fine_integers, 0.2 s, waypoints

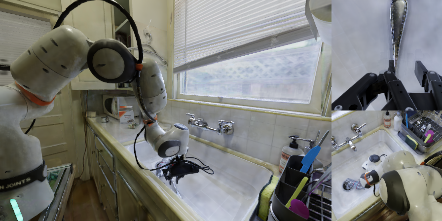R 565 24 44, 1 18 -98, -98 19 3, 32. Camera 240 -533 566, 44 88 -18, 90 -44 0
56491,2399,4431,-19125,23253,2097,3184

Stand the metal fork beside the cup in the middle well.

57503,2474,2083,-18880,23309,1624,3190
